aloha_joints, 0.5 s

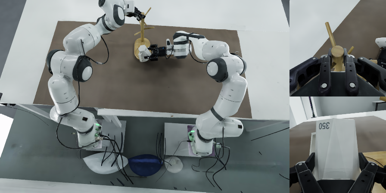R joints -7 39 32 -106 84 124 -134, 562 34 81, -6 98 -18, 99 4 -11, 79. L joints -18 20 -13 -91 -39 147 62, 729 60 284, 42 -62 -66, -84 -54 -3, 26. Camera -212 0 1186, 35 1 -94, 6 -100 1
[-0.310, 0.343, -0.232, -1.582, -0.689, 2.569, 1.091, 0.29, -0.129, 0.674, 0.553, -1.851, 1.462, 2.157, -2.342, 0.89]

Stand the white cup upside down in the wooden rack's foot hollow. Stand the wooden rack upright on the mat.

[-0.298, 0.308, -0.255, -1.629, -0.741, 2.575, 1.120, 0.00, -0.127, 0.840, 0.587, -1.709, 1.530, 2.079, -2.516, 0.44]
